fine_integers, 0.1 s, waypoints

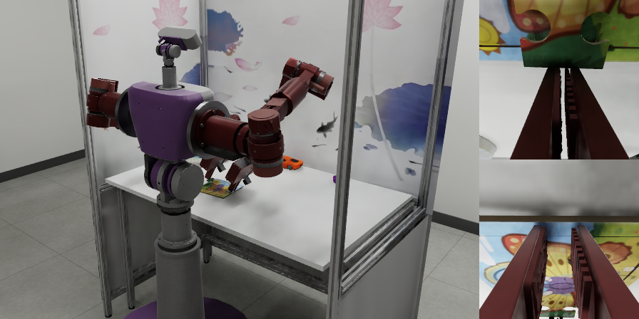R 418 109 20, -5 48 -88, -99 -11 -1, 13. L 407 238 45, -6 45 -89, -99 -12 0, 2. Camera -1027 -1152 845, 72 61 -34, 65 -76 0
41805,10935,2047,-20603,18326,5197,1254,40706,23762,4452,-20900,18511,4999,181

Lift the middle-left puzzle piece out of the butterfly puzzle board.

41489,11078,1819,-20672,18264,5225,1123,41986,23798,4252,-20899,18565,4829,203
